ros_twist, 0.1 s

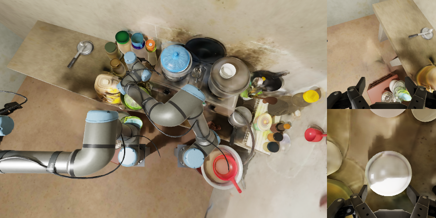R 580 199 42, 0 0 -100, -8 -100 0, 87. L 223 763 399, 35 19 -92, 71 -70 13, 88. Camera 73 -14 1192, 23 0 -97, 2 -100 0

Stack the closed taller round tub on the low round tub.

right_twist: {linear: {x: 0.013, y: -0.001, z: -0.001}, angular: {x: 0.00, y: 0.00, z: 0.00}}
right_gripper: {position: 0.088}
left_twist: {linear: {x: 0.000, y: 0.000, z: 0.000}, angular: {x: 0.00, y: 0.00, z: 0.00}}
left_gripper: {position: 0.088}
